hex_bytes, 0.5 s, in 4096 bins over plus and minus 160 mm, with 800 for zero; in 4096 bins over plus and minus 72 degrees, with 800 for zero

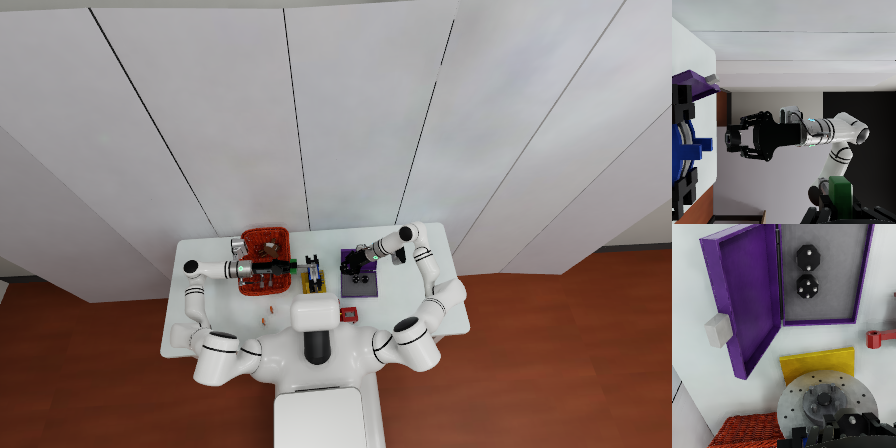R 34 1231 524, -62 78 -3, 5 -1 -100, 27. L -140 1102 473, 100 3 6, 3 -100 0, 15. Camera 1420, 0 87 50, 100 0 0

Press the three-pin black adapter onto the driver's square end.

31898A4FC7F33F37E5FFF7FF7F27EB802800803FFF
